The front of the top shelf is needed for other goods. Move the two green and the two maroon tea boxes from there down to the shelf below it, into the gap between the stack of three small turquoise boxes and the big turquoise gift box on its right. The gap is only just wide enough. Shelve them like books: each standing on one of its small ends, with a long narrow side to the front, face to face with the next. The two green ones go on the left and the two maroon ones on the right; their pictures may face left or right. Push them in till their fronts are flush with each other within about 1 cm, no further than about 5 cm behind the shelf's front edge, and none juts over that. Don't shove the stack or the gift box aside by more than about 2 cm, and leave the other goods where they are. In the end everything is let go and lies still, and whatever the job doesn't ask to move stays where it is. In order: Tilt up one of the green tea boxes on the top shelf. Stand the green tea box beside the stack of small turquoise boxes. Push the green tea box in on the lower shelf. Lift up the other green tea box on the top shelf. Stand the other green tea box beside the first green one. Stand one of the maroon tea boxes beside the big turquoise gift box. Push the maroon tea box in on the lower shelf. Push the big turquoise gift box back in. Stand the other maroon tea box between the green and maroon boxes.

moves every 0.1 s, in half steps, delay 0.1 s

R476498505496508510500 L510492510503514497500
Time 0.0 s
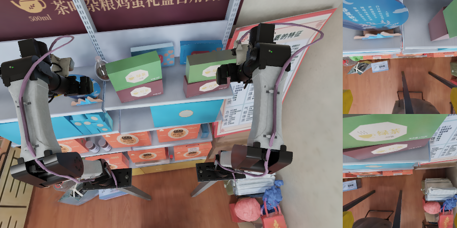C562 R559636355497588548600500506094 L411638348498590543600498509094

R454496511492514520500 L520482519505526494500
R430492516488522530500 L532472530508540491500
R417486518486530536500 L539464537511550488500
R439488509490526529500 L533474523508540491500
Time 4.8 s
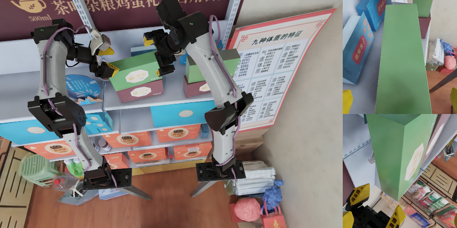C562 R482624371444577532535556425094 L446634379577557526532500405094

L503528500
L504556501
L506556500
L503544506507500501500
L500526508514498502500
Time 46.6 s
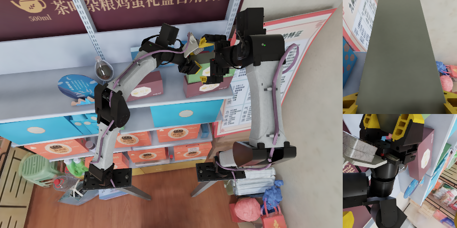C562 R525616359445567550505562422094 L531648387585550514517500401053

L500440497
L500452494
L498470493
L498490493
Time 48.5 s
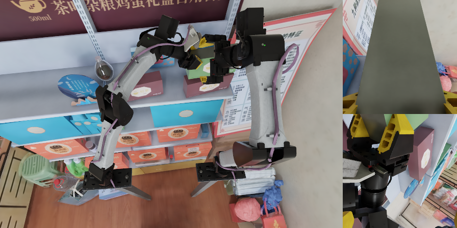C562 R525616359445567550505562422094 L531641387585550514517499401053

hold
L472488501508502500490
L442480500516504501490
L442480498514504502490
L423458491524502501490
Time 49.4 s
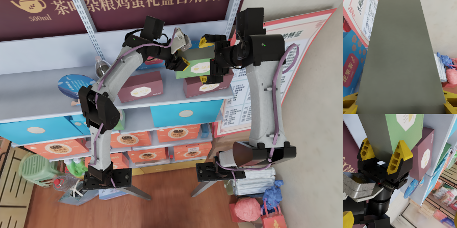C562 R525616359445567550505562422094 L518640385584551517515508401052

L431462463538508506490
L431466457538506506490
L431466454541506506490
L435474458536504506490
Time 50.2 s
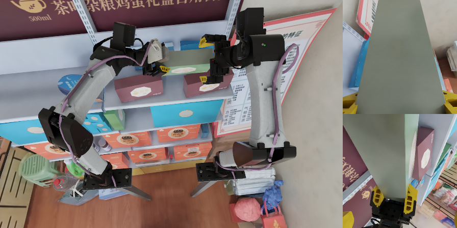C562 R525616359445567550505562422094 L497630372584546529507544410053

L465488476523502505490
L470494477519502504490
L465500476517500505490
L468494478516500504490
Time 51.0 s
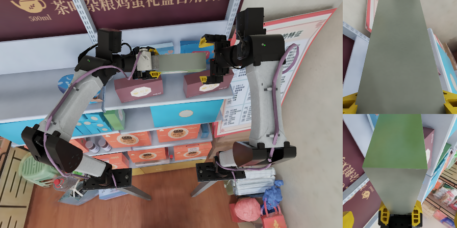C562 R525616359445567550505562422094 L490626366583543535504559419053

L475500482509500503490
L481500485507498501490
L487500490
L490502493
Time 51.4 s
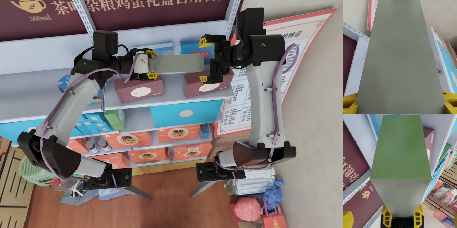C562 R525616359445567550505562422094 L488626364583542537503562421053

L490504496
L490506496
L490506496
L490504496
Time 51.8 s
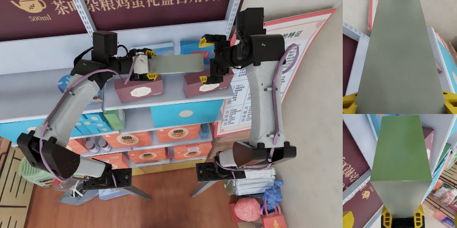C562 R525616359445567550505562422094 L488626364583541537504562422053

L494502497
L496500499
hold
hold
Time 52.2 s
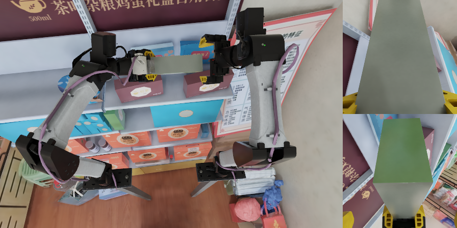C562 R525616359445567550505562422094 L487626363583541538504563422053

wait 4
R483516512
R468532525503500500500
R459548535
R459550541
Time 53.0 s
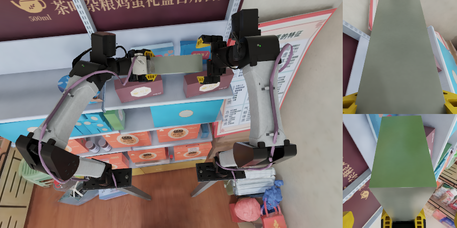C562 R522619360444567548506561421094 L487626364583541538504563422053

R467536541507504501500
R471528539507504501500
R484518529507504501493
R492510517506504500493
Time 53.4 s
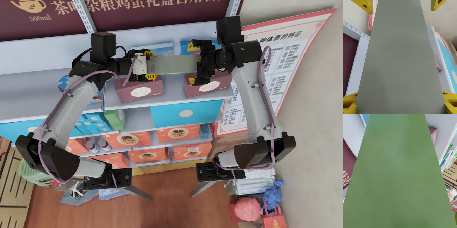C562 R516626365444567549506562422093 L487626364583541538504563422053

R498508511
R499508504
R499510501
R497510500
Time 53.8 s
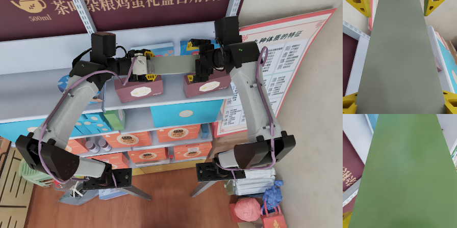C562 R515626367444566551504564423088 L487626363583541537504563422053

R499508499499500499490
R500504497500500500490
R501502499500500500494
hold
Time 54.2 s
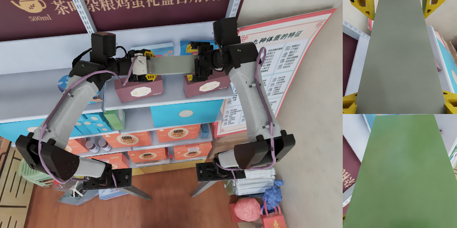C562 R515627367445566550505563422078 L487626363583542538504563422053

R501496499
R501496499
R501496499501500501460
R501496499501500501460
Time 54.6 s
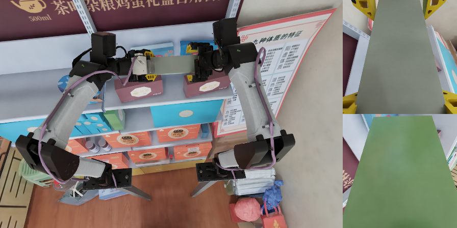C562 R515628367445567550505563422068 L486626364583542538504563422053

R501496499500500500460
R500496497500500500460
R499496499500500500460
R500496497500500500460
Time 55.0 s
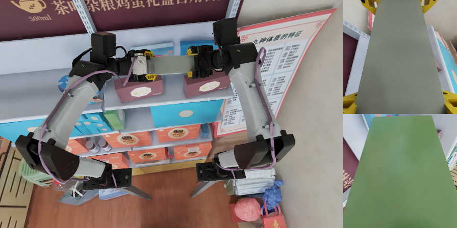C562 R515628367445567550505563422052 L486626364583542538504563422053

R501496499 L500500500500500500540
R501496499 L500500500500500500540
R499496499 L500502500500500500535
R497492500
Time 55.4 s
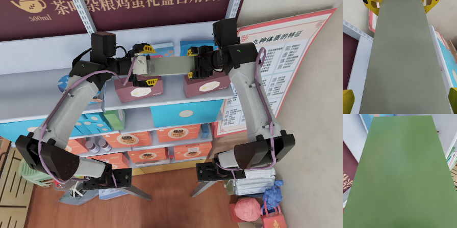C562 R515628367445568550505562421052 L487626364583541538504563422092

R497490503
R497490503
R497490503
R497492503 L477490487
R497494503 L454476473
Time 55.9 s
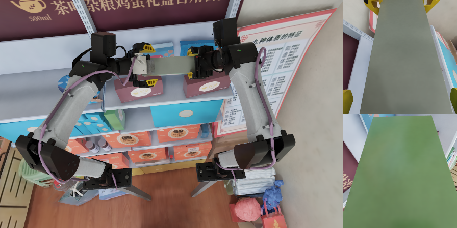C562 R515628367446568550505562421052 L487626364583541538504563423094

R497496503 L439468462
R497496503 L443462452
R499496501 L456468450499508499500
L478488460494510500500
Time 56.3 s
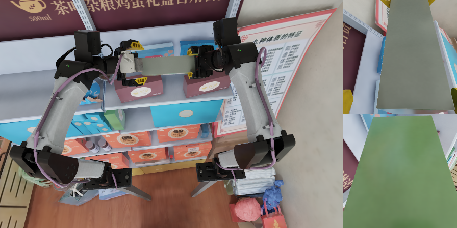C562 R515628367446567550505562422052 L477621363581541542507564424094

L483496465493510502500
L486498468493508502500
L482496472494506500500
L484496474493506499500
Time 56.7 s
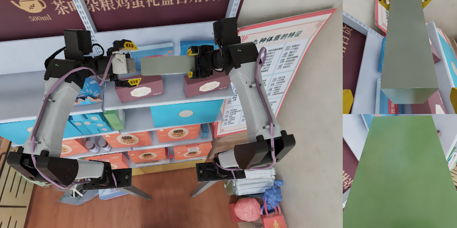C562 R515627367445567550505562422053 L472618359582541541505565424094

L488494472494506497500
L489492473496506499500
L489492473496506499500
L489490473496506499500
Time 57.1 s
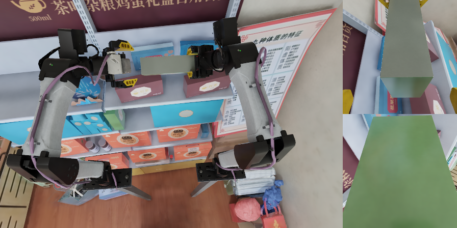C562 R515627367445567550505563422053 L469618358582541540505564424094

L494494475496506499500
L499498477494506497500
L504502481494504497500
L505500483494504497500
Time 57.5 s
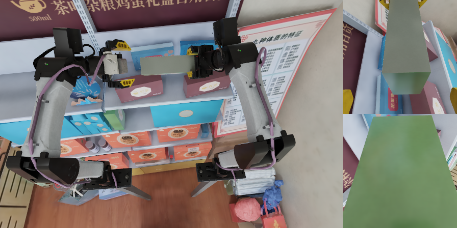C562 R515627367445567550505563422053 L468616357582541540505565424094

L504500484496504499500
L504500484496504499500
L502500486
L502498489
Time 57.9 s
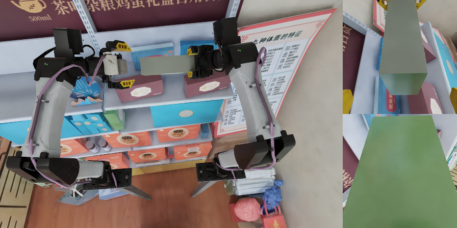C562 R515627367445567550505563422053 L468617356582542539504563423094

L503498494
hold
hold
hold
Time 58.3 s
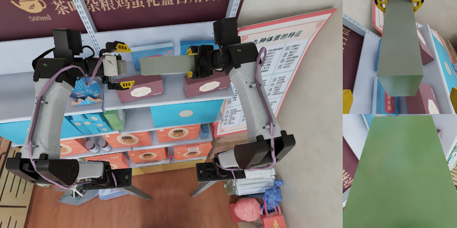C562 R515627367445567550505563422053 L468616355583541538504563422094

L487502499493490499500
L473504497484478499500
R483518484504492490490 L459508497476466499500
R465534464506484481490 L448514500470458500500
R468538464506484481490 L456520506475464501500
R469550460508484477490 L458526507473464499500
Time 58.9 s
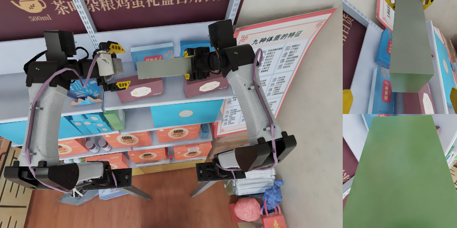C562 R511628363444567548511564424053 L463615353579543544514558419094

R471556467510486471490 L458528507472464501500
R471562467512486470490 L456530508472464501500
R465566467513484468490 L455532507470462500500
R469568471516484466490 L452530507470460500500
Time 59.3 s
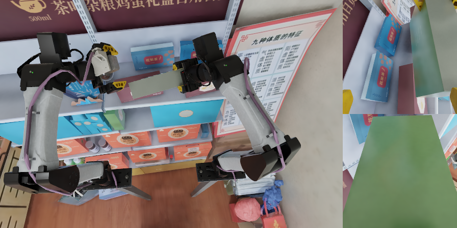C562 R504634356445571544524565428053 L459616353573546550524551417094

R472564477517486467490 L453528506473460499500
R471568481519488465490 L453528503473460499500
R473572485522490465490 L452530504473460499500
R474570489522490465490 L453530506473460499500
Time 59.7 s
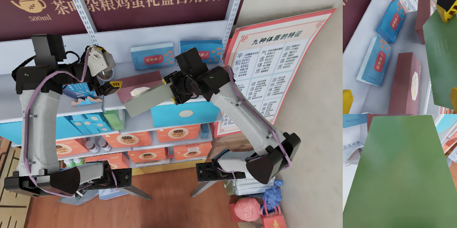C562 R495645349449576541543564436053 L453618353565552556539541417094

R474572489522490465490 L452532504473460499500
R474572492524492465490 L452530504473458499500
R473576494523492467490 L452528501474460498500
R473584494523492464490 L452526501477458498500
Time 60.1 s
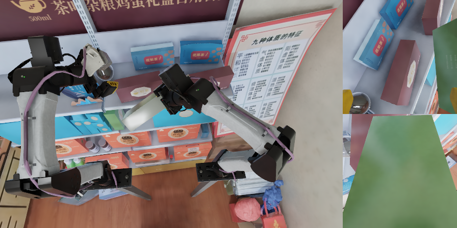C562 R488654343455578543558562447053 L448620353556558559552531421094

R473586494524492462490 L449526502477458498500
R474584492526492464490 L452524501477460498500
R476584491526492464490 L450528500476458499500
R478584491529494464490 L450526500476458499500
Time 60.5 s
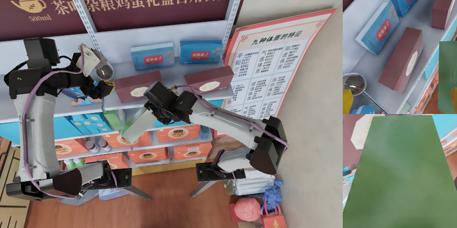C562 R481665338461580545571558459053 L442622352547562562565523428094

R480580492530494465490 L449524502479458499500
R483584489530492465490 L449522502479458499500
R484584491533492465490 L449522502479458499500
R487580493533494465490 L450522500479460499500
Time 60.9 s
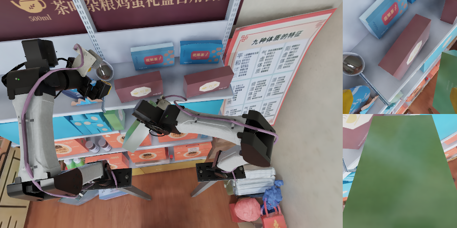C562 R474677333466580549581552471053 L437625351538568562576515437094

R487582493534494464490 L448524500479458499500
R490582496536492465490 L446528502479456499500
R494582497536492465490 L448528503479458499500
R496584502536492465490 L448528503479458499500
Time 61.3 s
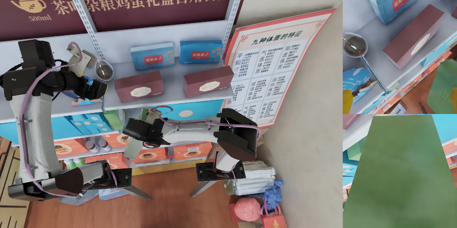C562 R467689328471578555588544484053 L432627350529573562586509450094

R495586506539492465490 L448530503477458501500
R496584507539492465490 L448530503477458501500
R498584517540492463490 L448528500477458501500
R498582526541494465490 L446528499479456499500
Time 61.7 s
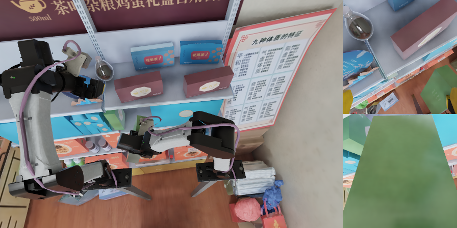C562 R461702325475575561594534496053 L427629349520578559593503463094

R494576533541494465490 L448528497479458499500
R486566547544494468490 L448530497479458499500
R478552556544494470490 L448528497480458501500
R481540561544496473490 L450528497482460502500
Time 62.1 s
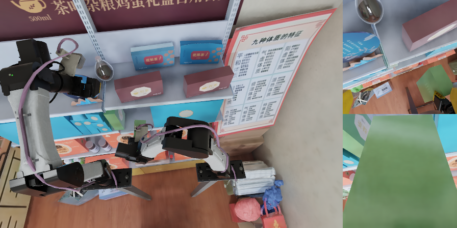C562 R458715327481572567597522504053 L422631349513582556597499477094

R495528553537500475490 L458522498483466503500
R503518552537502475490 L462520500486470503500
R510512553536506476490 L463520501486472503500
R514512552536508476490 L465520500486474503500
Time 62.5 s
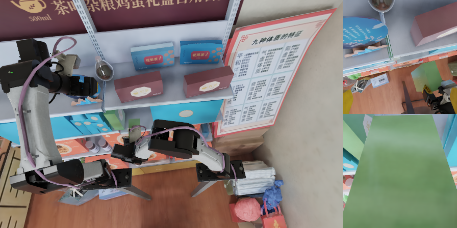C562 R451722332480565574598516512053 L418634348507585552600497491094

R520512546530508476490 L466518501489476503500
R525510540528508477490 L469516501489478503500
R527508536526508478490 L470516500490480505500
R526508533526508478490 L472516501490482505500
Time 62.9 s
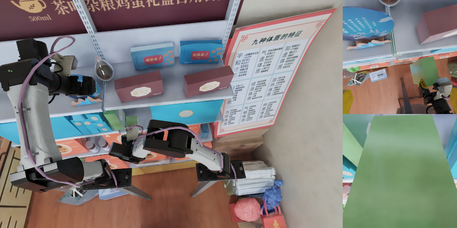C562 R447724337482559579598512514053 L416635347504587549600496499094

R526510533526510478490 L472516501490484505500
R528512532525510479490 L473516502490484505500
R532510530522510480490 L475514504492486503500
R536508526521510481490 L476512502493486504500
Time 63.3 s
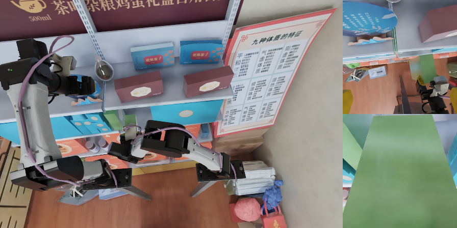C562 R446725339482555581598510515053 L415636347502588547600496503094

R537506521518510481490 L479512502495488506500
R537506519518510481490 L482510502495490506500
R537506516516510483490 L482510502495492506500
R537506516516510483490 L483510503495492506500
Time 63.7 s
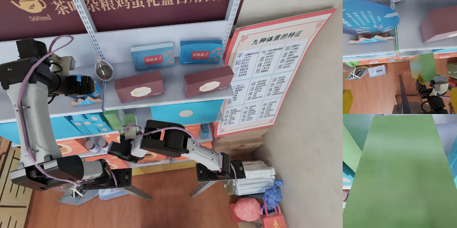C562 R446725340483554582598508515053 L414636347501589546600496505094

R536506514515510484490 L486510503496494504500
R530502512512508487490 L489508503497494503500
R523496508510506490490 L493504502
R517496505505504494490 L496504502
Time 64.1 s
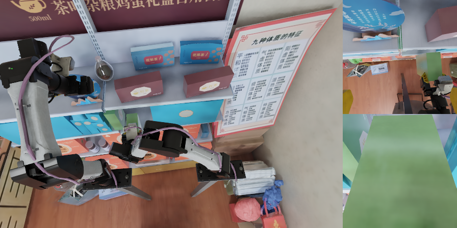C562 R448726342487551585599503513053 L413637347499589545600498508094

R511500502 L497504503
R508502500 L500504503
R507504498 L500502503
R506504497
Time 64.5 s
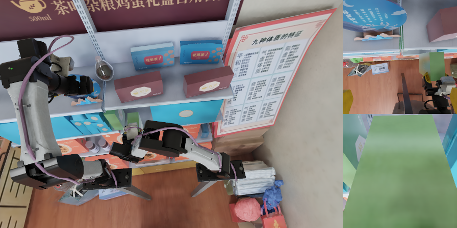C562 R450725343490549587599501511053 L412637347498590544600498509094

hold
hold
hold
R496498499
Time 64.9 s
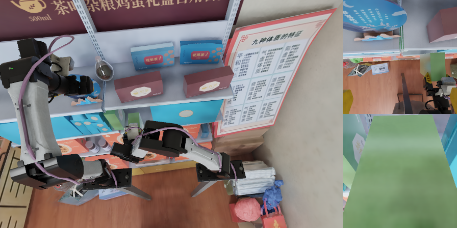C562 R451725342490549587599500511053 L412637347497589545600498509094

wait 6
R475500521
R456500544
R452500545
R448506553
R446514551
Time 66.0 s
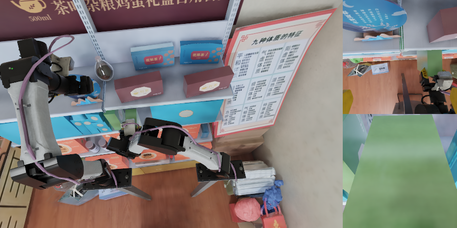C562 R445724348491548587600502509053 L412637347498589545600498509094

R450518541497496494490
R452516543496496496490
R455514542497496494490
R453514541497496497490
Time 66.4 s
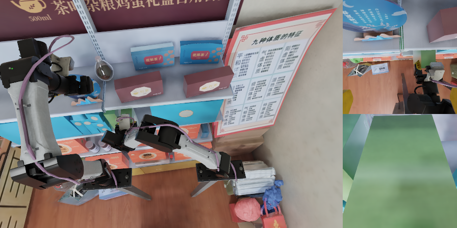C562 R439724355491548588600501509053 L412637347498589545600498509094

R457514540497496497490
R472514523496496496490
R474516516496494496490
R471520511496494499490
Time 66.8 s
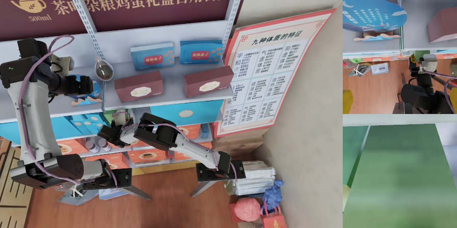C562 R433725362492548588600500509053 L412637347498589545600498509094

R473518508
R475520506
R476520508
R473518508
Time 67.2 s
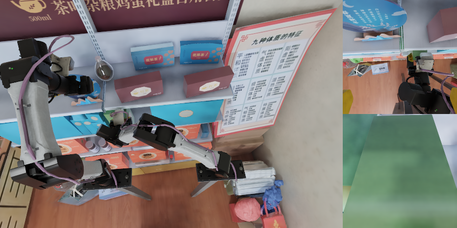C562 R430726363491548587599499510053 L412637347498589545600498509094

R479522505
R486524503
R489526503
R489526503
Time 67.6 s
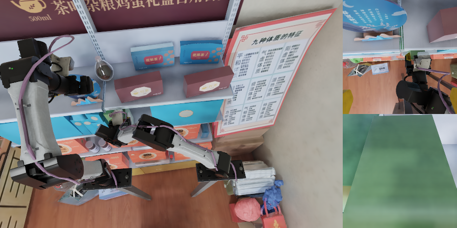C562 R429728363491548587599499510053 L412637347498589545600498509094

R489518503
R486510503
R485504505
R485504505
